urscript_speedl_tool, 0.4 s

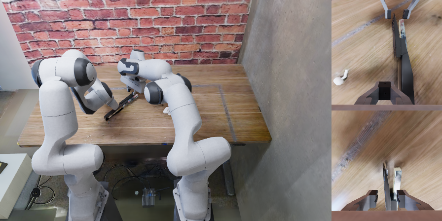R -228 1054 1125, -22 94 -27, 76 -1 -66, 33. L -358 1057 1014, 19 95 24, 77 1 -64, 0. Camera 1113, 0 74 67, 100 0 0

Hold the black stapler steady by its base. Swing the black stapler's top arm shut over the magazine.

speedl(in_tool([0.006, -0.001, 0.020, 0.00, 0.01, 0.00]), a=5) # right
rq_move(144) # right
speedl(in_tool([-0.009, -0.001, 0.031, 0.00, 0.00, 0.01]), a=5) # left
rq_move(255) # left
